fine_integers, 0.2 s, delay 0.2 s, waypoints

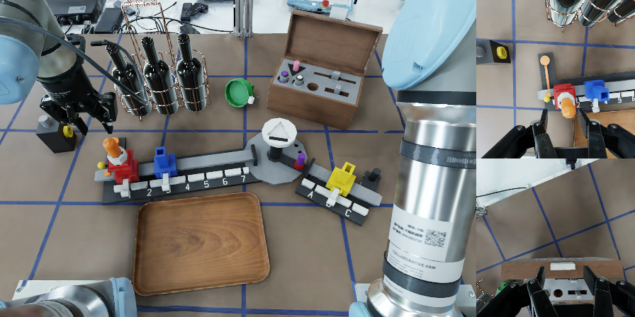R 788 -262 275, 0 0 -100, -34 -94 0, 62. L 399 321 202, -1 0 -100, 7 -100 0, 51. Camera 4 6 702, 54 1 -84, 1 -100 -1
78752,-26233,27481,-30932,5465,11,6212,39883,32125,20159,31382,1076,-106,5064

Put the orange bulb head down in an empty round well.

78791,-26266,27439,-30933,5529,135,6190,38987,30504,20084,31267,2817,-78,5039
